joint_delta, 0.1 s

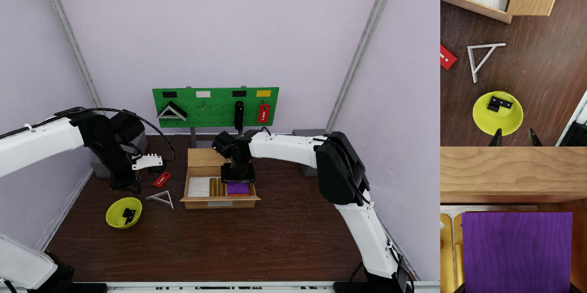R joints 48 130 109 -57 12 45, 359 -64 66, 29 0 -96, 2 -100 0, 74. L joints -31 83 77 -75 6 39, 228 243 188, 8 -16 -98, -95 -32 -2, 24. Camera -162 2 664, 77 0 -63, 0 -100 0

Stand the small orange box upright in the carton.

R501505497505503498459 L500500500500500500501
